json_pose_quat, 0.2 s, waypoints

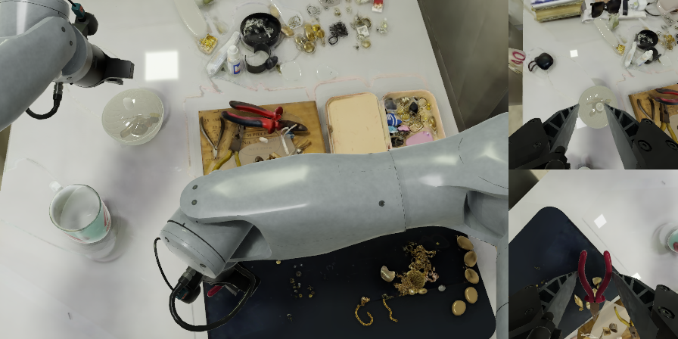R 285 40 84, 5 8 -100, 63 77 9, 49. L 616 205 137, 41 -8 -91, -20 -98 0, 39. Camera 99 -6 830, 43 -4 -90, -8 -100 0
{"right": {"position": [0.285, 0.040, 0.084], "rotation": [0.011, 0.335, 0.941, 0.044], "gripper": 0.049}, "left": {"position": [0.616, 0.205, 0.137], "rotation": [0.022, 0.972, -0.098, 0.212], "gripper": 0.039}}

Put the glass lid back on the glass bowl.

{"right": {"position": [0.306, 0.075, 0.110], "rotation": [-0.031, 0.376, 0.923, 0.083], "gripper": 0.007}, "left": {"position": [0.634, 0.241, 0.166], "rotation": [0.023, 0.972, -0.094, 0.216], "gripper": 0.040}}
